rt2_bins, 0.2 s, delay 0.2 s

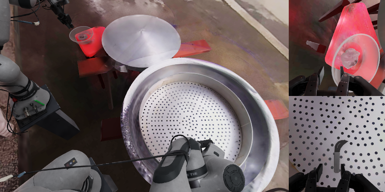R 446 -541 104, 10 22 -97, 86 -51 -3, 46. L 466 738 109, 15 -40 -91, 33 -84 42, 41. Camera 227 -464 902, 31 37 -88, 77 -64 0

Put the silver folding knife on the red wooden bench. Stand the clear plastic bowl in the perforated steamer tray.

0 130 129 122 128 127 128 122 129 126 122 128 128 128 139
